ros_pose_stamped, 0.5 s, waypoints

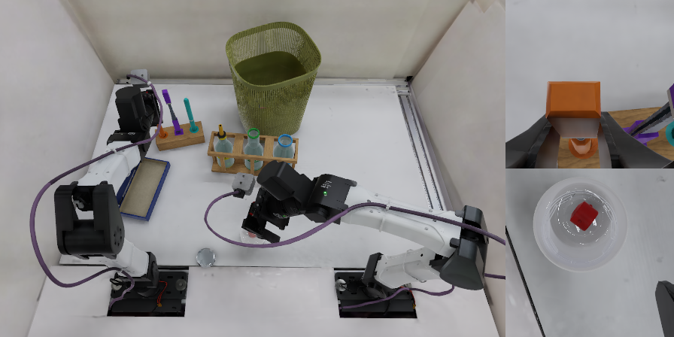R 131 -5 172, 17 59 -79, 96 -28 0, 89. L 472 327 192, 93 12 -36, 13 -99 2, 20. Camera -167 14 940, 50 1 -87, 0 -100 -1
right_pose: {position: {x: 0.1314, y: -0.0045, z: 0.1718}, orientation: {x: -0.755, y: -0.569, z: -0.261, w: 0.194}}
right_gripper: {position: 0.0892}
left_pose: {position: {x: 0.4715, y: 0.3275, z: 0.1917}, orientation: {x: -0.822, y: -0.060, z: -0.565, w: 0.031}}
left_gripper: {position: 0.0196}

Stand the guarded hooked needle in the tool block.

right_pose: {position: {x: 0.1311, y: -0.0054, z: 0.1717}, orientation: {x: -0.758, y: -0.566, z: -0.259, w: 0.194}}
right_gripper: {position: 0.0898}
left_pose: {position: {x: 0.4719, y: 0.3266, z: 0.1833}, orientation: {x: -0.823, y: -0.057, z: -0.564, w: 0.033}}
left_gripper: {position: 0.0001}
